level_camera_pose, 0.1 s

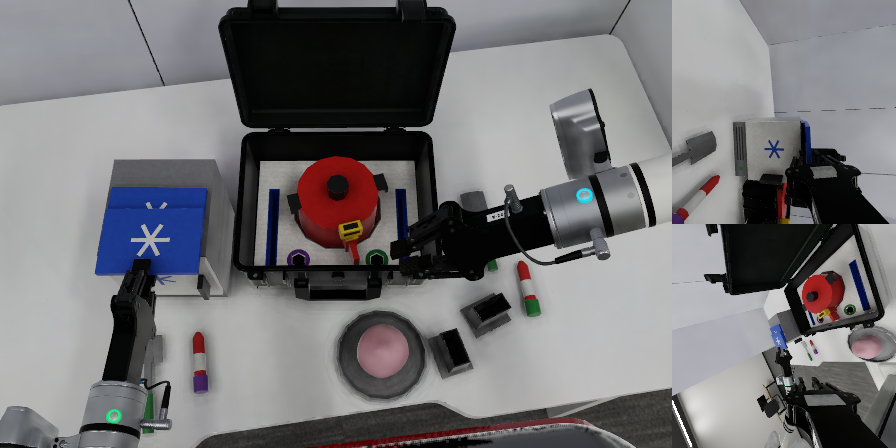R 73 547 217, -90 43 -10, 43 82 -36, 21. L -225 650 233, 0 17 99, 0 -99 17, 22. Camera 827, 0 91 42, 100 0 0
R518637304410543490543582464021 L444663308500517599500401517022

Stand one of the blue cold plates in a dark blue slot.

R512633300403520486524590463022 L444662311500517599500401517000
